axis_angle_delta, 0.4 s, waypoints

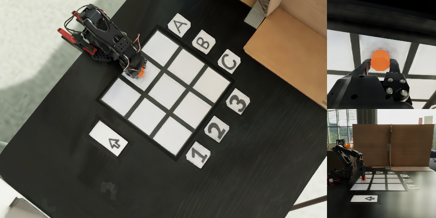R 127 -4 20, 14 0 -99, -5 100 -1, 28. Camera 432 -301 1360, -13 18 -98, 81 59 0

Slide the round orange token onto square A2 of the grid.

position: -0.3 0.5 -0.8; rotation: -0.07 -0.72 0.69 2.1; gripper: 2.2
